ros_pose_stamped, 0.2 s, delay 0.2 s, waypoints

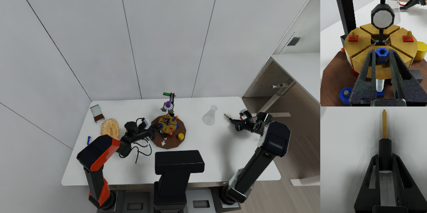R 408 -475 20, 71 35 -61, 43 -90 -3, 15. L 332 22 127, 45 -88 -13, -89 -45 0, 16. Camera -75 21 831, 62 0 -79, -3 -100 -2
right_pose: {position: {x: 0.4078, y: -0.4746, z: 0.0197}, orientation: {x: -0.877, y: -0.190, z: -0.429, w: 0.109}}
right_gripper: {position: 0.0153}
left_pose: {position: {x: 0.3324, y: 0.0219, z: 0.1272}, orientation: {x: 0.642, y: -0.394, z: 0.561, w: 0.344}}
left_gripper: {position: 0.0157}

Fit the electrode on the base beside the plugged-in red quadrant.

right_pose: {position: {x: 0.4096, y: -0.4760, z: 0.0450}, orientation: {x: -0.873, y: -0.194, z: -0.436, w: 0.100}}
right_gripper: {position: 0.0000}
left_pose: {position: {x: 0.3299, y: 0.0199, z: 0.1272}, orientation: {x: 0.641, y: -0.394, z: 0.561, w: 0.345}}
left_gripper: {position: 0.0000}
